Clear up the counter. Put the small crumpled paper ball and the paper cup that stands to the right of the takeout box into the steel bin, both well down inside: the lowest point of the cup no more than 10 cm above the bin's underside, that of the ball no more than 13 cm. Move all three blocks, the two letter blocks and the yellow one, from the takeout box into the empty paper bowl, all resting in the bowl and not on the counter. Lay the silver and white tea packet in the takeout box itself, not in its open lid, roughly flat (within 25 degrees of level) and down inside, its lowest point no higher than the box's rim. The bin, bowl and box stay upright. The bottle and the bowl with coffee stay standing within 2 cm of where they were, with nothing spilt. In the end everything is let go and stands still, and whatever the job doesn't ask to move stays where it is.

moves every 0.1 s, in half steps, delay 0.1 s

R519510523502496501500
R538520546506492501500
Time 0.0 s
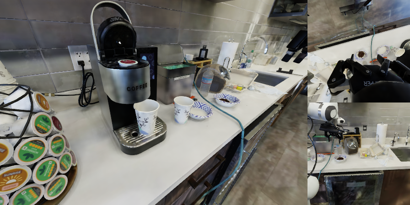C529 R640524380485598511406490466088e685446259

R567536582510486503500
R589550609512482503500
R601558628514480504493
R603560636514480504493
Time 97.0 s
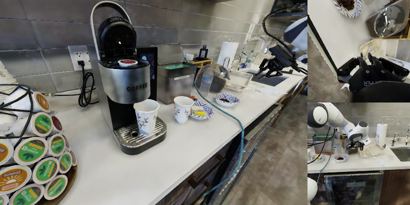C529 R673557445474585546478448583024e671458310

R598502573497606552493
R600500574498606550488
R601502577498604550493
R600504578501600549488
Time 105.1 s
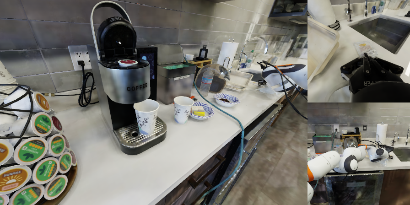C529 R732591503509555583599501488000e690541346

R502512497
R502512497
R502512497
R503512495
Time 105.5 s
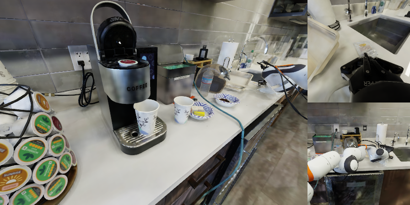C529 R732591503509554583599501489000e690541345

R503512495
R501512494
R507512492
R512512491496502500500
R522512487493504500500
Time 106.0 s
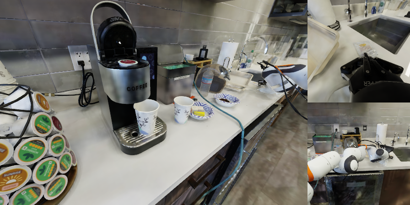C529 R732591503509554584599501489000e690542345

R533512485493504500500
R539512481490506501500
R545512480487508502500
R543514479485508502500
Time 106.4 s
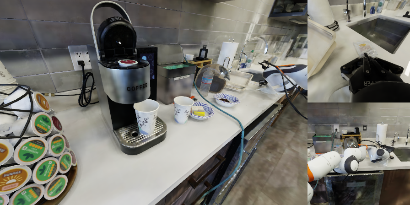C529 R735591502510554584599501487000e691542345

R541514478483508501500
R541514478480508502500
R542514476480508502500
R543514472477508503500
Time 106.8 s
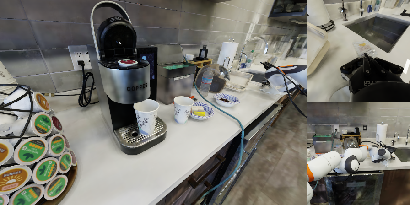C529 R739591501512556582599501485000e693541345

R542514469472508504500
R542514465468508507500
R543514460465510507500
R545514457466512506500
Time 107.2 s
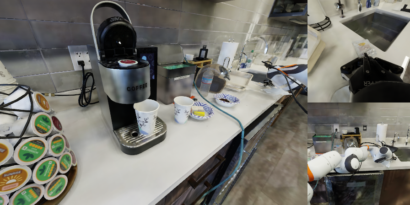C529 R743591500512562578599501483000e694539345

R546514455466512506500
R544514454469512505500
R544514454469512505500
R545514452472514504500
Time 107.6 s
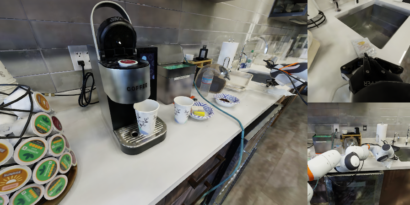C529 R747591497513569571598501481000e696536345

R546514451472514504500
R546514451474514505500
R547514449474514505500
R548514447475514503500
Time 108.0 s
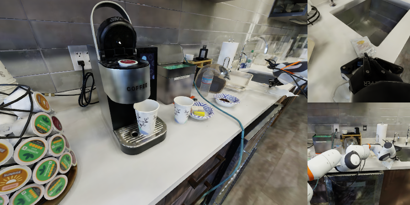C529 R750592494513574565598501478000e697534345

R548514447475514503500
R546514446476514504500
R546514446476514504500
R545510448476514504500
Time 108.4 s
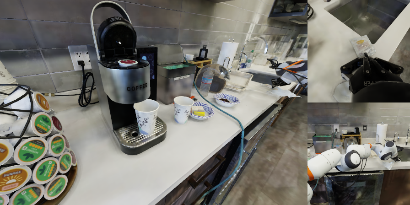C529 R754592491514578561597502476000e698532345

R544506447477514503500
R537494454480512502500
R529482459483510501500
R522462467487508502500
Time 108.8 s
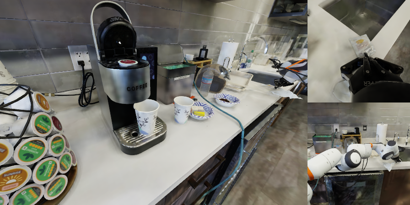C529 R757592488514581557596502474000e699531345

R519442472490508501500
R513436482500498500516
R508434491508488498516
R501444498520478498531
